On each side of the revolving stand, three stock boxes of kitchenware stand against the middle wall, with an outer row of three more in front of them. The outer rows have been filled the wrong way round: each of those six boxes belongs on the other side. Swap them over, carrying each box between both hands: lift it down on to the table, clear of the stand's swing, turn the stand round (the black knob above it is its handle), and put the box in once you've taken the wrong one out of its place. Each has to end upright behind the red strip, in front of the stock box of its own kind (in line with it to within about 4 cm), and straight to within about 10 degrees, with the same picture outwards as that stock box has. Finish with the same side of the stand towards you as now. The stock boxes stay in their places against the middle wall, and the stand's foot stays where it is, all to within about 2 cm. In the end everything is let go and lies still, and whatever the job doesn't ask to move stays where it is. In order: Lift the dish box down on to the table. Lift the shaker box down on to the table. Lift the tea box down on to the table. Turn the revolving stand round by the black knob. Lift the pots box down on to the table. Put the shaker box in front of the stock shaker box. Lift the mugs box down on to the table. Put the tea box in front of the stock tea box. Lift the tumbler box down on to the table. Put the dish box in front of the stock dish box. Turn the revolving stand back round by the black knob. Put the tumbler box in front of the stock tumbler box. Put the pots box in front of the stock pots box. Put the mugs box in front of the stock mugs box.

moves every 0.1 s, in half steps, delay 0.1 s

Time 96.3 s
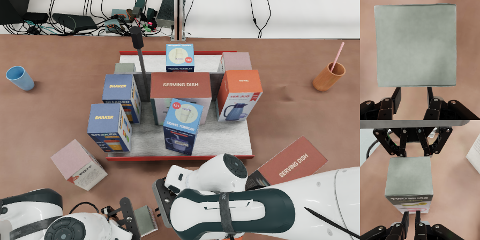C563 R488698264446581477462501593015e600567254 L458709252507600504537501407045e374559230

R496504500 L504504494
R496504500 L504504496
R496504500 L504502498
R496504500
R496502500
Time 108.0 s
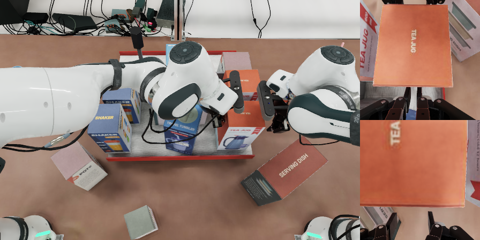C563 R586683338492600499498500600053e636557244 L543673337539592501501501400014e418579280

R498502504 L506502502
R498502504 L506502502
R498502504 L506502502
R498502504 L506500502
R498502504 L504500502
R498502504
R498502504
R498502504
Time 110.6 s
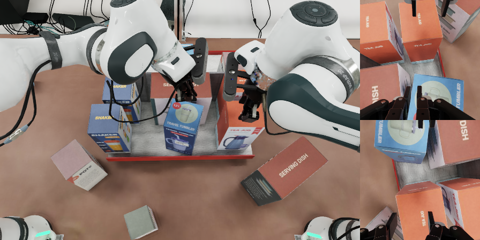C563 R545650331493600504519497598053e631558243 L511652344541591494482501402014e397565272

R364556495494514502500 L360548463496520496500
R400558499494510500500 L394552465498514494500
R440544501496506500500 L434540467498510494500
R466530502 L462528470498506494500
R482510500 L476512474500502494500
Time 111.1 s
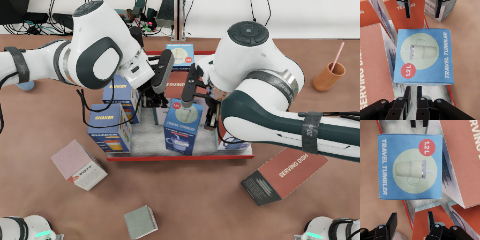C563 R528661331493600502527500596053e622559255 L494661343539591489474500404014e390562267

R488500498 L482500478500502492500
R490494496 L484494480500502492500
R490494496 L484492480500502492500
R490494496 L484492480500502492500
R490494496 L484492480500502492500
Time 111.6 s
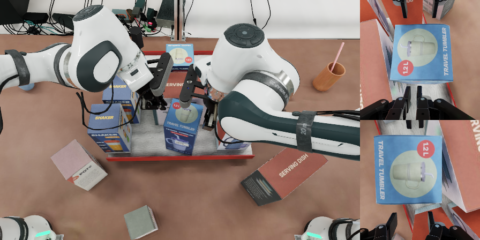C563 R528661331493600502527500596053e621560256 L494662342540591489473500404014e390561266

R492496496 L482494480
R494498496 L482498482
L486500488
L494500492
hold
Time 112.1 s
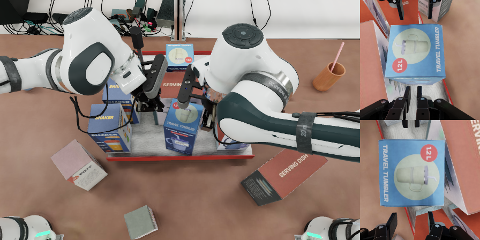C563 R526660330492600503527499596053e621560256 L491661340542590489473501404014e388560263

L508502502
L508504504
L506504506
L506504506
L506504506
L506504506
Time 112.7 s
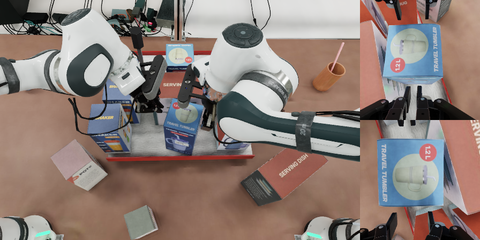C563 R527661331492600502527500596053e621560256 L491661339542590489473501404014e388560263

L506504504
L506504504
L506502504
L506500504
L506498504
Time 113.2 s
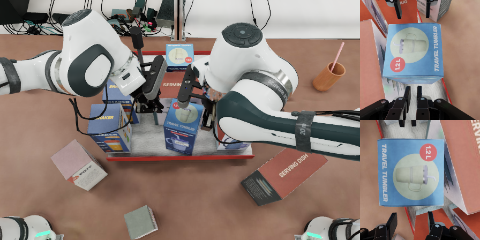C563 R527661331493600502527500596053e621560256 L491662340542590489473501404014e388560263

L504498502
hold
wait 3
R504530498 L504516500
R508560496 L508534500
R510602496500500502500 L508558500498500502500
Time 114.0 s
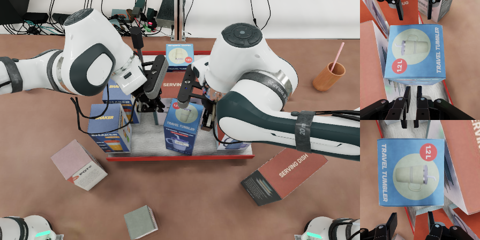C563 R527662330493600501527500596053e620560258 L492662340542590488473501404014e389561265

R508634496 L510578500
R500628498 L512576498
R492608500 L514566496
R482564504502502504500 L518540490500502496500
R474528506502504506500 L520518488500502494500
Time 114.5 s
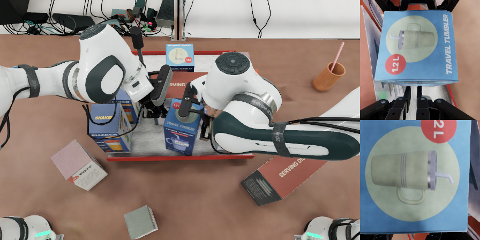C563 R527683330493600500526502597053e616562263 L495674340542590487473498404014e393563270

R466500510504504508500 L526502486500502490500
R456484514506502512500 L532498484498502488500
R446478517508502514500 L540494478498502486500
R432474519508502518500 L550490474498502484500
R430468519508502518500 L550484474498502486500
